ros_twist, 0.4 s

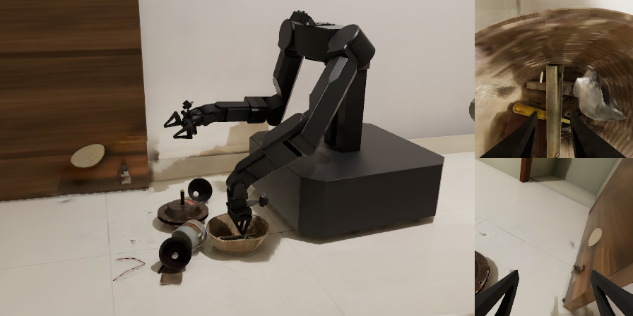R 516 -275 294, 95 15 -28, 24 -91 33, 79. L 391 196 58, -10 1 -99, 7 100 1, 35. Camera 960 1679 902, -33 -88 -34, -94 35 0

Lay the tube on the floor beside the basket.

right_twist: {linear: {x: 0.000, y: 0.000, z: 0.000}, angular: {x: 0.00, y: 0.00, z: 0.00}}
right_gripper: {position: 0.080}
left_twist: {linear: {x: -0.007, y: -0.001, z: -0.035}, angular: {x: 0.00, y: 0.00, z: 0.00}}
left_gripper: {position: 0.036}
